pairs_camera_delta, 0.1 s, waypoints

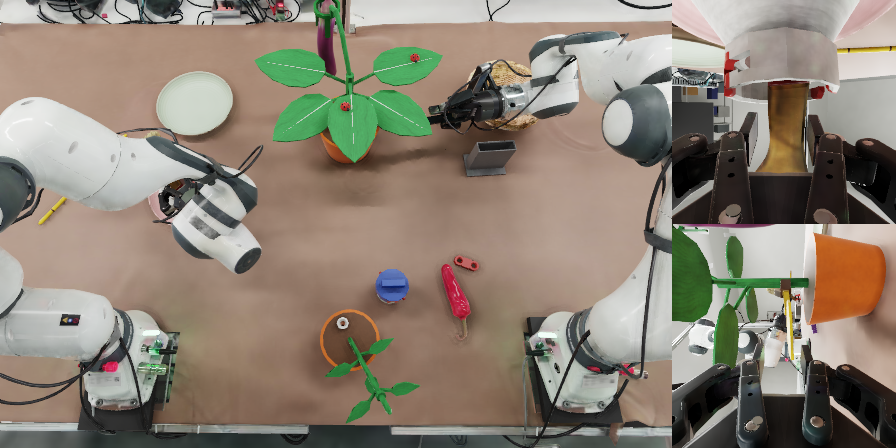R 244 -273 1048, -98 21 -7, 0 35 94, 36. L -406 -114 1019, -65 -53 54, -72 66 -22, 38. Camera 1053, -1 -35 -94

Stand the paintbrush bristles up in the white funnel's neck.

R: position x=+0 y=+0 z=+0 grip=+1 | L: position x=+6 y=+3 z=+2 rotation rx=-0.3 ry=-0.3 rz=+0.0 grip=-38
